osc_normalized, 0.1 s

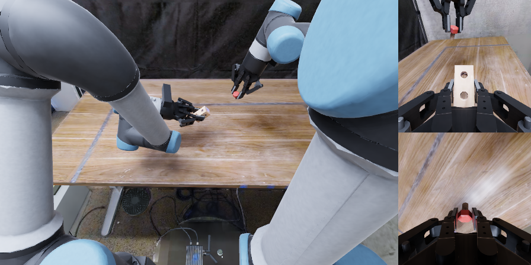R 560 -110 223, 8 30 -95, -74 -62 -26, 23. L 515 37 151, 19 -92 -35, -98 -16 -11, 28. Camera -39 28 630, 69 1 -72, 1 -100 -1

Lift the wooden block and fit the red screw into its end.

[0.001, 0.022, 0.046, 0.066, 0.064, 0.191, 1.00, 0.010, -0.044, 0.041, -0.070, -0.002, 0.053, 1.00]
